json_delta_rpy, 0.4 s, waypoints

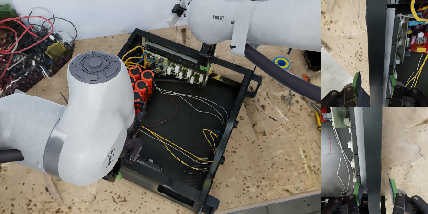R 697 -198 105, -1 1 -100, 83 -56 -1, 54. L 436 76 113, -5 3 -100, 84 -54 -6, 53. Camera 204 30 771, 48 -9 -87, -19 -98 0

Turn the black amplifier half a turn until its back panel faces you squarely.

{"right": {"position": {"x": -6.6, "y": 2.3, "z": -1.7}, "rotation": {"roll": -0.2, "pitch": 0.9, "yaw": 0.2}}, "left": {"position": {"x": 7.3, "y": -7.0, "z": 2.6}, "rotation": {"roll": -1.1, "pitch": -1.6, "yaw": -0.6}, "grip": 0.62}}
